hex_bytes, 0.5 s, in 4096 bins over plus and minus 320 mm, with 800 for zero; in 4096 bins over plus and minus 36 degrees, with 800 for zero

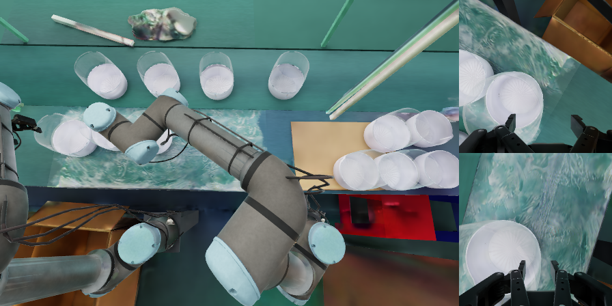R -334 777 208, 1 100 0, 26 0 -97, 44. L -768 713 232, 0 100 1, -87 0 -50, 88. Camera 910, 0 97 23, 100 0 0

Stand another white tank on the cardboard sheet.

7FD7FD805800800800F44800800800800800800000
